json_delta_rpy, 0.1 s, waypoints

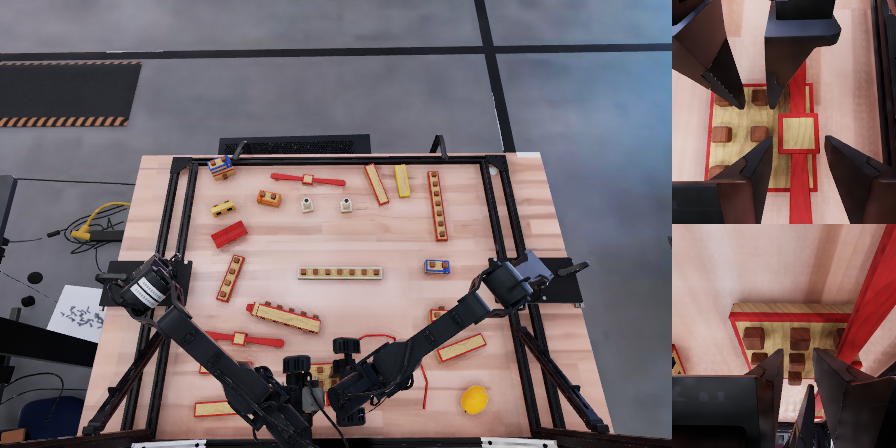R -249 24 39, -2 50 -87, -100 -4 0, 19. L -284 64 47, 3 -50 -87, -100 -4 -1, 37. Camera -301 15 1024, 42 0 -91, -1 -100 0

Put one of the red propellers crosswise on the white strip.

{"right": {"position": {"x": 0.4, "y": 1.0, "z": -2.0}, "rotation": {"roll": -0.2, "pitch": 0.2, "yaw": -0.4}, "grip": 0.23}, "left": {"position": {"x": -1.1, "y": -1.6, "z": -0.7}, "rotation": {"roll": -0.4, "pitch": 0.3, "yaw": -0.5}, "grip": 0.45}}
